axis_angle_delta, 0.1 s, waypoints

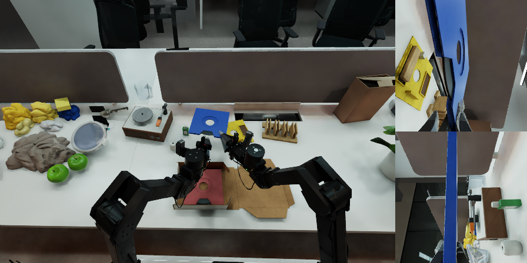R 493 -3 157, 82 58 0, -1 1 -100, 8. L 448 60 170, 95 -27 -18, 16 -12 98, 15. Camera -66 76 819, 66 3 -75, 2 -100 -2

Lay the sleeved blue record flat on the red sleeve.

right position: 0.0 0.0 0.1; rotation: 0.28 -0.67 0.69 0.3; gripper: 0.0
left position: -1.2 -0.2 -0.4; rotation: 0.61 0.70 -0.39 8.4; gripper: 1.6
